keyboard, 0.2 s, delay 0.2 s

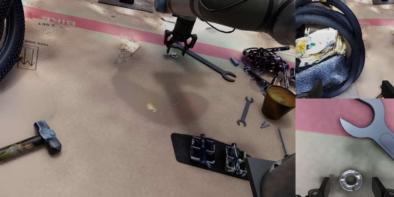R 268 681 1107, 0 100 0, 100 0 7, 67. L -482 -40 621, 2 88 48, 100 0 -4, 87. Camera 708, 14 66 74, 98 -20 0

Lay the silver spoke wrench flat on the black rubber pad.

R> w1 x40
